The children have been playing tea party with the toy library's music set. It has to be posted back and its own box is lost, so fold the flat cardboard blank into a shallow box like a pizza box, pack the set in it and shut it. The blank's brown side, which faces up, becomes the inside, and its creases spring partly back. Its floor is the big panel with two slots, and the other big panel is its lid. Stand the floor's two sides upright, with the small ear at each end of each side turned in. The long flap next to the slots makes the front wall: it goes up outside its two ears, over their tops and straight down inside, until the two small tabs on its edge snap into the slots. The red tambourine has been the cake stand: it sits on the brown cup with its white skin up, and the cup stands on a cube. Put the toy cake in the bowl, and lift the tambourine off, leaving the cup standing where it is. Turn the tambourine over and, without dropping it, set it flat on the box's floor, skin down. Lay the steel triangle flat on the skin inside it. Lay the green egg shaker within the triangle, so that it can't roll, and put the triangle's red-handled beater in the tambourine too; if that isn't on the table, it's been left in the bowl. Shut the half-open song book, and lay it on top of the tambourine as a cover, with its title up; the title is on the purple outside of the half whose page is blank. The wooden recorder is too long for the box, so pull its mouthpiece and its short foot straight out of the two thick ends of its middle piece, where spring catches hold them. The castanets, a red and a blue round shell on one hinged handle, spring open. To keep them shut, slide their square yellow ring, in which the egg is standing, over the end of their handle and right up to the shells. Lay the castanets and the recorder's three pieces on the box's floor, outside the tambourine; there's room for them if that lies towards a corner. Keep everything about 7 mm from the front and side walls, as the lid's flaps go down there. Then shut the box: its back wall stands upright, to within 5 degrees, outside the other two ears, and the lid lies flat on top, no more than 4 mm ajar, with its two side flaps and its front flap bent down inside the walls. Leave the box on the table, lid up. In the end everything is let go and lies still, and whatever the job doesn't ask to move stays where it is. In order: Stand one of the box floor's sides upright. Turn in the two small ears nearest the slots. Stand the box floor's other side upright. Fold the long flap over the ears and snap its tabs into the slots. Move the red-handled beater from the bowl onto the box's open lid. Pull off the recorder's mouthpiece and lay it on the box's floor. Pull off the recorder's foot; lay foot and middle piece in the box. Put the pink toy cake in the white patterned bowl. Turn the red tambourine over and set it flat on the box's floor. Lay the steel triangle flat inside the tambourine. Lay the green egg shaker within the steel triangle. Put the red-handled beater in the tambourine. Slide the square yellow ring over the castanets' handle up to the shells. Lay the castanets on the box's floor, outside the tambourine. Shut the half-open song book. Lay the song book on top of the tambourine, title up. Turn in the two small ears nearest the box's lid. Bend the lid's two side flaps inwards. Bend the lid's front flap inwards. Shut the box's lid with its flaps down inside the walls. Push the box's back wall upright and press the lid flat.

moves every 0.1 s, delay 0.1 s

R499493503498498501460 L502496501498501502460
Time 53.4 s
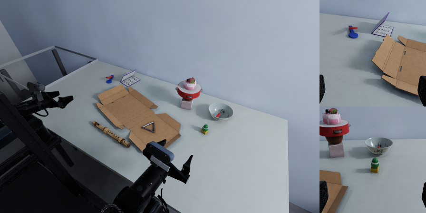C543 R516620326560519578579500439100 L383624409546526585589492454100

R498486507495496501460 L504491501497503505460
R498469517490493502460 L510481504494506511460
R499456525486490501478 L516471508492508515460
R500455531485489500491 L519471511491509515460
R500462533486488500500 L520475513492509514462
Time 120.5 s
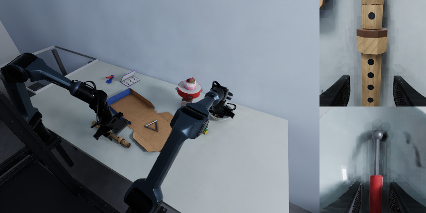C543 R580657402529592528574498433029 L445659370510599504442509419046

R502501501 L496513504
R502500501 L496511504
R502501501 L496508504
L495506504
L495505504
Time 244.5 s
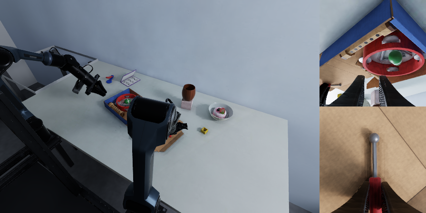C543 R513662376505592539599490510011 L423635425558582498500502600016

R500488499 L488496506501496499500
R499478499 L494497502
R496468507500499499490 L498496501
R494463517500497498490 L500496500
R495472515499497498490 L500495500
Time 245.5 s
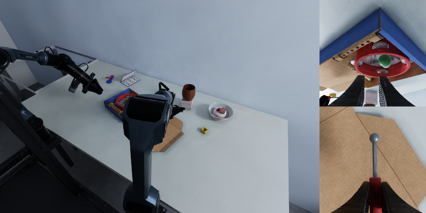C543 R507648391504591540597488518011 L420635427558582501497501600016

R484496527498496497490
R481495534498495497490
R485495526499496497490
R484496525499496497490
R481496527499496496490
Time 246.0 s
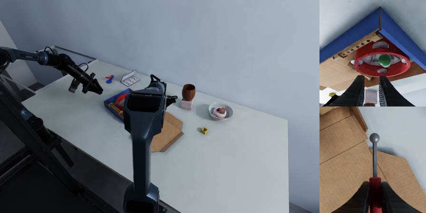C543 R500647402504592540596485525011 L420635427558581501497501600016

R477495531499496496490
R481496524499497496490
R480496522500498496490
R477497523500498496490
R474496527501497495490
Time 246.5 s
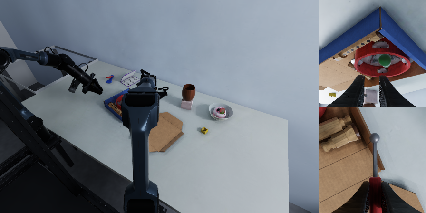C543 R490646414506591540593481530011 L420635427558581501497501600016

R479496521500498496490
R477496519500498495490
R474496520501499495490
R471496523502499495490
R476497517501499496490
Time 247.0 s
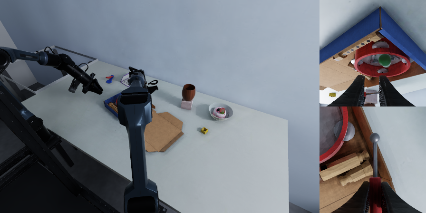C543 R478645424509590542591476534011 L420635427558581501497501600016

R477497514501500496490
R478497512502500496490
R480496512502501496490
R483496510502501496490
R486497508502501497490
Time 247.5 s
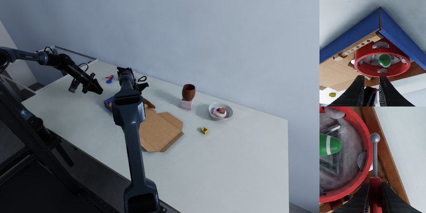C543 R467645429511589544589471535011 L420635427558581501497501600016

R491497506501501497490
R493497504
R496497503501501497490
R497496503
R496496504
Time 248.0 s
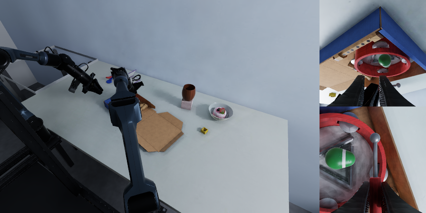C543 R463645431513588545588469535011 L420635427558581501497501600016

R496496504
R496496503501501498490
R499497501
R501497501
R503497501
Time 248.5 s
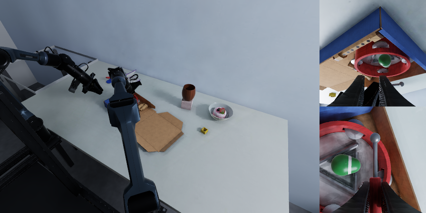C543 R460645432513588546588468536011 L420635427558581501497501600016

R503497501
R504496501
R504496501
R503497500
R502498500
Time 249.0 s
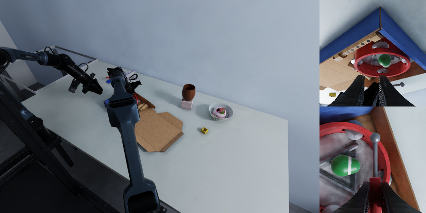C543 R460645432514588546588467535011 L420635427558581501497501600016

hold
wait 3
R500503501
R500507502
R500516502501500500490
R500522502
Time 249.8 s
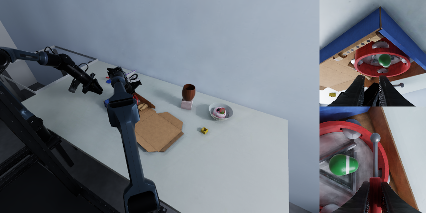C543 R461645432515588546588467534011 L420635427558581501497501600016

R500524502
R499518502
R499515502
R499513502
R499513502
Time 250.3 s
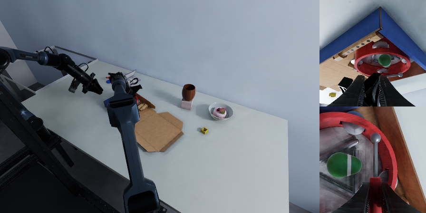C543 R461652432515587546588467534011 L420635427558581501497501600016

R499514501
R499514501
R499511501
R499510501
R499509501
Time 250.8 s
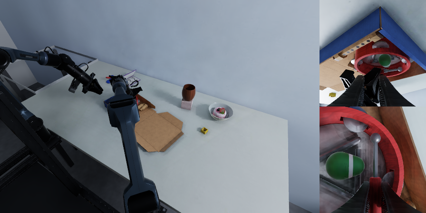C543 R461655432515587546588467534011 L420635427558581501497501600016

R499508501
R499507501
R499505501
R499505501
R499504501
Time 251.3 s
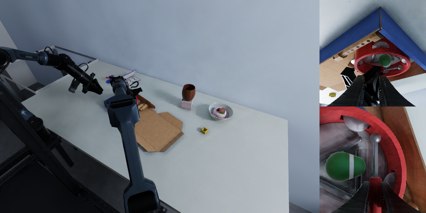C543 R461656433515587547588467534011 L420635427558581501497501600016

R499504501
R499503500
R500502500
hold
hold
hold
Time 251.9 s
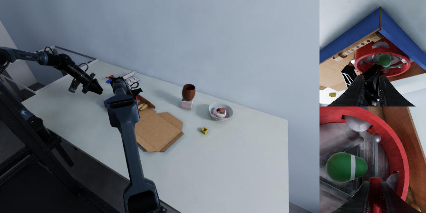C543 R461657433515587547588467534011 L420635427558581501497501600016

R500500500500500500514 L500500503502502501540
R500500500500500500509 L499501506504505502540
R500497500500500500506 L499500514508510504531
R500494499 L500500522512515506512
R500482499 L499502526514518508500
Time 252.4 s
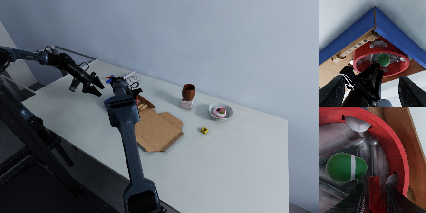C543 R461657433515587547588467534020 L420634430557582503505494600060

R500470498 L498503526515520509500
R509461498500503501500 L497504527514521510500
R518457497499505503500 L496504527514522510500
R531469495498508504500 L496505525512519509500
R542481493497511504500 L496505522511517509500
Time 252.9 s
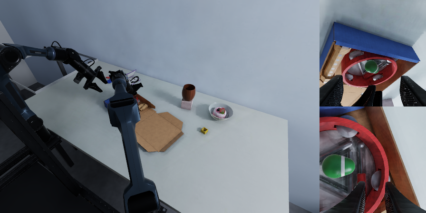C543 R465646433516587546590468530020 L420635441549587505532476592061

R547490492497513504500 L496504520510515508500
R532496492497509503500 L497503514506511506500
R531498490497509504500 L497503513506511506500
R533497489497511505500 L496503515506511506500
R540496488497513506500 L495504518508513507500
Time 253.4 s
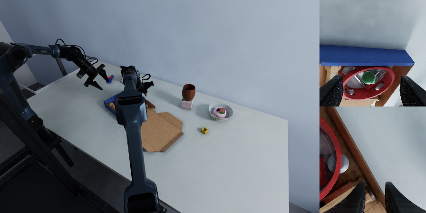C543 R480644431519589542594471520020 L420635447544590507548470583061

R534496490498511505500 L496504515506510506500
R535496488498511505500 L496504515506511506500
R535497485498512505500 L495503516507511507500
R539497484498513506500 L495503519508513507500
R531496488498511505500 L495503515506510506500
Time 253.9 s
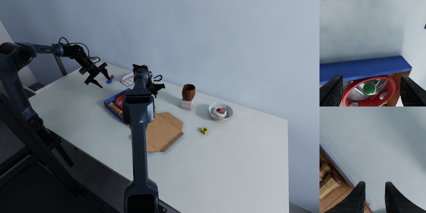C543 R495644426521591536597476505020 L419636453539592510561466571061

R532496487499511505500 L495504516506511507500
R533496483498512505500 L495504517506511507500
R537496480498514506500 L495504520507513508500
R530496484499512505500 L495503516506510507500
R530497481498512505500 L494503516506510507500
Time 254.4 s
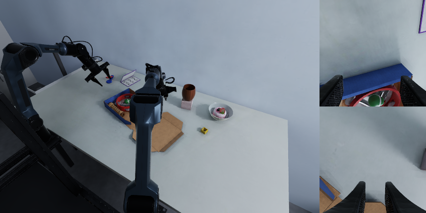C543 R510643421522592532598480490020 L418637458534593512573466559061

R531497478498513505500 L494503517507511507500
R535497476498514506500 L494504520507513508500
R528497480499512505500 L494504516506510507500
R528497478499512506500 L493504516506510508500
R528498475498513506500 L493503518506511508500
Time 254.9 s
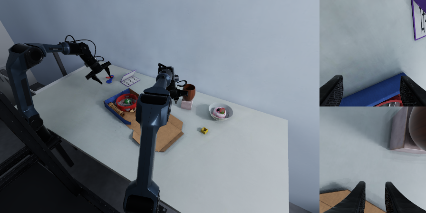C543 R521643414522594527596484477020 L418638463530594515582467547061

R532498472499514507500 L493503521507513509500
R526497477499512505500 L493503517505510507500
R525498475499512505500 L492503516505510508500
R525497474499513506500 L492503518506511508500
R528498469499515507500 L492504520507513509500
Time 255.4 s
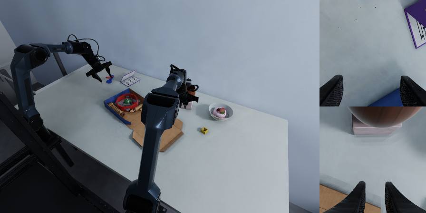C543 R534643404521595522591489460020 L416639470524595519591471531061

R523497475500513506500 L493503517506510508500
R522498473499513505500 L492503517505510508500
R521498470499514506500 L492503519505511509500
R524498466499515507500 L491503521506512510500
R519498473500512506500 L492503516505509508500
